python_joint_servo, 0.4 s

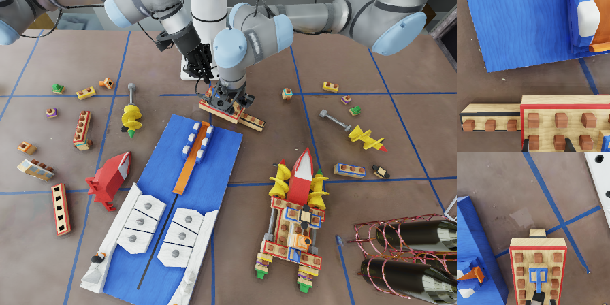R joints 9 -65 116 -71 83 203, 258 -6 158, 25 43 -87, -87 49 0, 24. L joints -25 -134 -96 -71 -116 -38, 312 89 82, -23 13 -97, -49 -87 0, 46. Camera 795 8 705, -42 7 -91, 6 100 5
right.servo_j([0.155, -1.131, 2.023, -1.238, 1.453, 3.550])
right.gripper.move(0.024)
left.servo_j([-0.434, -2.332, -1.683, -1.233, -2.019, -0.658])
left.gripper.move(0.046)

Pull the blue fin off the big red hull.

right.servo_j([0.157, -1.124, 1.996, -1.221, 1.459, 3.553])
left.servo_j([-0.435, -2.332, -1.683, -1.234, -2.019, -0.657])
left.gripper.move(0.006)
